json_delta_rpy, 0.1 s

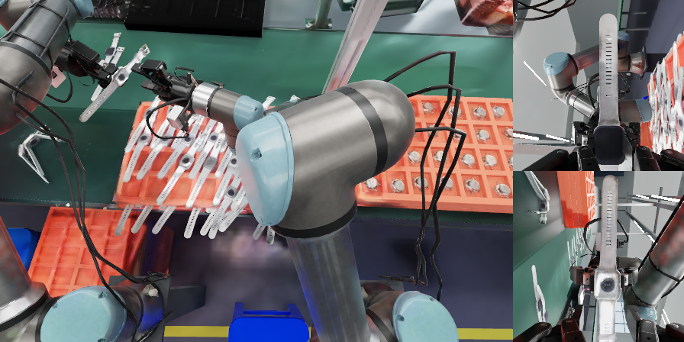R 540 289 241, 42 90 -6, 2 5 100, 50. L 540 352 242, -42 -91 6, -3 -5 -100, 35. Camera 72 -6 755, 39 1 -92, 2 -100 0

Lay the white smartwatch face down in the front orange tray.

{"right": {"position": {"x": 2.5, "y": 1.4, "z": 0.1}, "rotation": {"roll": 0.2, "pitch": 0.1, "yaw": 0.0}}, "left": {"grip": 0.00}}
